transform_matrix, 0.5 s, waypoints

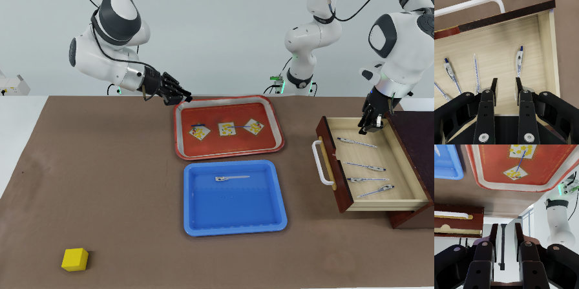R 404 -107 255, -15 79 -60, -98 -20 -2, 20. L 518 446 228, -1 2 -100, -97 25 1, 27. Camera 1049 -38 875, -59 3 -81, 2 100 2
right matrix: 0.133 -0.980 -0.148 0.404 -0.581 -0.198 0.790 -0.107 -0.803 -0.019 -0.595 0.255; gripper: 0.020
left matrix: -0.247 -0.969 -0.006 0.518 -0.969 0.246 0.025 0.446 -0.022 0.012 -1.000 0.228; gripper: 0.027

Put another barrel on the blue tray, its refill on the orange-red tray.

right matrix: 0.155 -0.968 -0.197 0.437 -0.592 -0.251 0.766 -0.071 -0.791 -0.002 -0.612 0.288
left matrix: -0.310 -0.951 0.002 0.507 -0.951 0.310 0.002 0.491 -0.002 -0.001 -1.000 0.192; gripper: 0.028
